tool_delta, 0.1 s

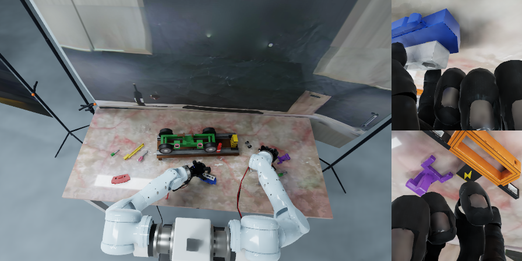R 417 1205 588, -16 96 22, -87 -3 -50, 53, tips -45 -109 201, -19 -174 196, -7 -127 125, 12 -123 117, 18 -112 91. L 66 1251 478, 65 70 -29, 42 -1 91, 31, tips -11 126 211, 7 155 200, 4 121 123, 13 120 110, 28 119 94. Camera 1274, 0 84 54, 100 0 0

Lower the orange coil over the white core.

R502494508504502502502t500500500i500500500 L500500500500500500502t501501500l500500500
